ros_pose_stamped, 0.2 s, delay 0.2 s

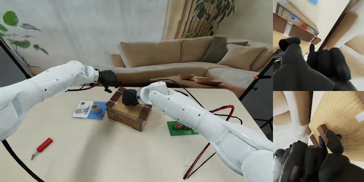R 571 27 152, 33 -3 -94, -40 -91 -11, 17, tips -2 -139 188, -2 -163 187, -20 -127 109, -5 -129 101, 11 -125 93. L 622 136 195, -13 -22 -97, 86 -52 0, 33, tips -27 115 191, -28 157 186, -33 122 110, -15 126 104, -3 128 97. Camera 82 -11 704, 72 1 -70, 0 -100 -1
right_pose: {position: {x: 0.5708, y: 0.0274, z: 0.1523}, orientation: {x: -0.962, y: 0.214, z: -0.167, w: 0.022}}
right_gripper: {position: 0.0169}
right_thumb: {thumb_x: -0.0017, thumb_y: -0.1385, thumb_z: 0.1879}
right_index: {index_x: -0.0021, index_y: -0.1633, index_z: 0.1869}
right_middle: {middle_x: -0.0196, middle_y: -0.1270, middle_z: 0.1095}
right_ring: {ring_x: -0.0049, ring_y: -0.1292, ring_z: 0.1013}
right_little: {little_x: 0.0110, little_y: -0.1245, little_z: 0.0926}
left_pose: {position: {x: 0.6222, y: 0.1360, z: 0.1948}, orientation: {x: 0.864, y: 0.487, z: -0.111, w: 0.062}}
left_gripper: {position: 0.0331}
left_thumb: {thumb_x: -0.0272, thumb_y: 0.1149, thumb_z: 0.1909}
left_index: {index_x: -0.0279, index_y: 0.1568, index_z: 0.1860}
left_middle: {middle_x: -0.0334, middle_y: 0.1221, middle_z: 0.1099}
left_ring: {ring_x: -0.0148, ring_y: 0.1259, ring_z: 0.1044}
left_little: {little_x: -0.0029, little_y: 0.1282, little_z: 0.0972}

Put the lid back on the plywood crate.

right_pose: {position: {x: 0.5748, y: 0.0360, z: 0.1510}, orientation: {x: -0.962, y: 0.217, z: -0.167, w: 0.017}}
right_gripper: {position: 0.0000}
right_thumb: {thumb_x: -0.0024, thumb_y: -0.1393, thumb_z: 0.1878}
right_index: {index_x: -0.0023, index_y: -0.1636, index_z: 0.1871}
right_middle: {middle_x: -0.0197, middle_y: -0.1271, middle_z: 0.1094}
right_ring: {ring_x: -0.0050, ring_y: -0.1293, ring_z: 0.1012}
right_little: {little_x: 0.0109, little_y: -0.1246, little_z: 0.0925}
left_pose: {position: {x: 0.6222, y: 0.1359, z: 0.1947}, orientation: {x: 0.864, y: 0.487, z: -0.111, w: 0.062}}
left_gripper: {position: 0.0360}
left_thumb: {thumb_x: -0.0265, thumb_y: 0.1155, thumb_z: 0.1907}
left_index: {index_x: -0.0275, index_y: 0.1562, index_z: 0.1857}
left_middle: {middle_x: -0.0335, middle_y: 0.1221, middle_z: 0.1098}
